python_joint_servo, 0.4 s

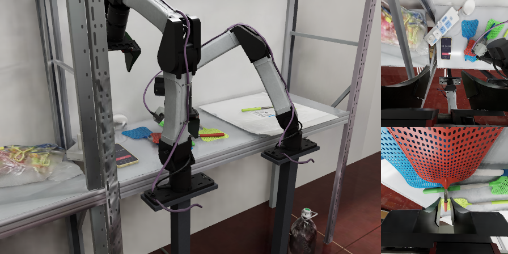R joints 43 118 85 -58 0 -24, 265 -5 26, 0 -1 -100, 92 -39 0, 24. L joints 12 86 110 -86 5 10, 279 281 303, 47 2 -88, 1 -100 -2, 87. Camera -787 749 580, 76 -53 -38, -57 -82 0
right.servo_j([0.747, 2.061, 1.483, -1.006, 0.004, -0.426])
right.gripper.move(0.024)
left.servo_j([0.212, 1.500, 1.915, -1.503, 0.079, 0.179])
left.gripper.move(0.087)

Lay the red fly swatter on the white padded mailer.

right.servo_j([0.748, 2.056, 1.493, -1.020, 0.004, -0.426])
right.gripper.move(0.000)
